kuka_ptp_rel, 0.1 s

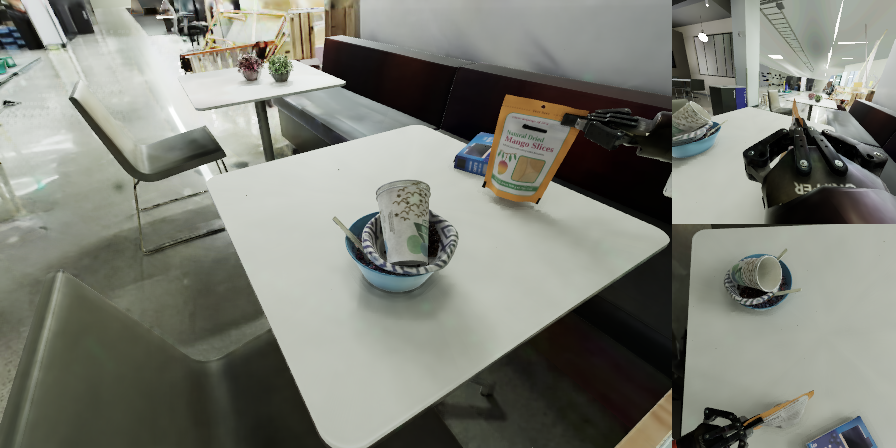R joints -83 24 23 -144 93 98 7, 441 -226 200, 92 39 3, 39 -92 8, 4. Camera 121 441 422, 71 -37 -60, -48 -88 -4

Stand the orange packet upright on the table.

PTP_REL {A1 0.08, A2 0.05, A3 -0.15, A4 -0.05, A5 0.10, A6 -0.13, A7 -0.11}
GRIP(0.0)
